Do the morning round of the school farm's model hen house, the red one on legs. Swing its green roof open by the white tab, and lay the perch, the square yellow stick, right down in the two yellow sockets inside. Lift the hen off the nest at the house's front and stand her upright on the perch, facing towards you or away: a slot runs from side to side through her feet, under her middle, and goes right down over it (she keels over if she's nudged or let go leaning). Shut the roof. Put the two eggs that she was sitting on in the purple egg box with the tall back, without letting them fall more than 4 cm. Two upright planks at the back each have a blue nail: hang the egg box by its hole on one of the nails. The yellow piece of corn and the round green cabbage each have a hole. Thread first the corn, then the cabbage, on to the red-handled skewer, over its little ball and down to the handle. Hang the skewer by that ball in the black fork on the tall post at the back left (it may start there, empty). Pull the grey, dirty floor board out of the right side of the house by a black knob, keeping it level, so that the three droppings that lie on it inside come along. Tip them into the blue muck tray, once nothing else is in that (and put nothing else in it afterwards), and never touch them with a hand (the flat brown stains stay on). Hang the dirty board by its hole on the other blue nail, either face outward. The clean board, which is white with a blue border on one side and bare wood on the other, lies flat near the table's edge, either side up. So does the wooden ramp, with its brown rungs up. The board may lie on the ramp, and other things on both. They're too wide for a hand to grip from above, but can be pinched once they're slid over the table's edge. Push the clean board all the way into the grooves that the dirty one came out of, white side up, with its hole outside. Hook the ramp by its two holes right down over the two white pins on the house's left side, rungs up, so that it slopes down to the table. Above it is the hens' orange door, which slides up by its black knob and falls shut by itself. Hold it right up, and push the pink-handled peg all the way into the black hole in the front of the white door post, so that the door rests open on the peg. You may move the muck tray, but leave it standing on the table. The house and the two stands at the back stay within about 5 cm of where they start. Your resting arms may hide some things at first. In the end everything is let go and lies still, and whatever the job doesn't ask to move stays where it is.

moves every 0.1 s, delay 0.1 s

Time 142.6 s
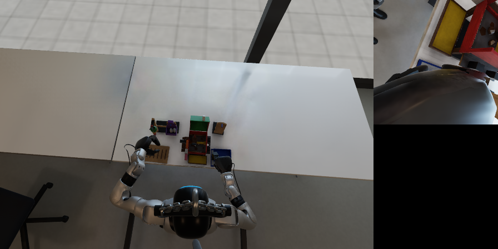C567 R545763307460589522473466590020e572734237 L464737318576565501499500600020e430716256

R535524507475528491500 L457489478502501486500
R525520503481520493500 L464489481503500491500
R520515502486515494500 L468491482503499495500
R513509500493508496500 L478491487503499497500
R507504501497504497500 L484492491
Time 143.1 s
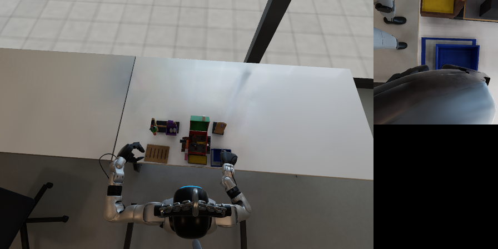C567 R555770309471596503502497600020e568736246 L447736310585553501498501600020e427715242

R504502500 L492493495
R504501501 L497496497
R504500502 L500497498
R503499502 L500498498
R503499502 L500498498
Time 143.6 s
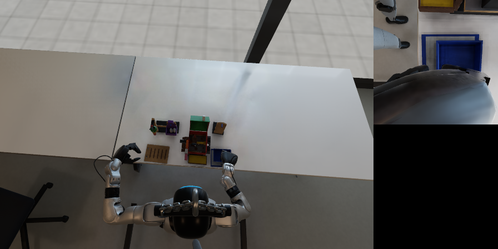C567 R557772308473596501505500600020e568737247 L443734308585552503497499600020e427714240

R502499501 L500498498
L500498498
L500499499
hold
hold
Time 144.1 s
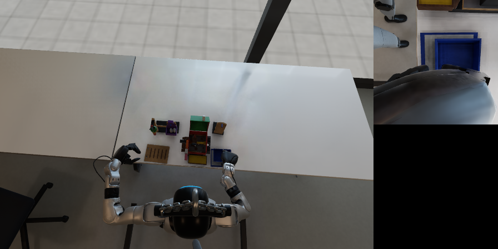C567 R557771309473596502505500600020e568737247 L443734308586551503497499600020e427714240

hold
R500504500
R500507501
R500509501
R499508500
R498508500
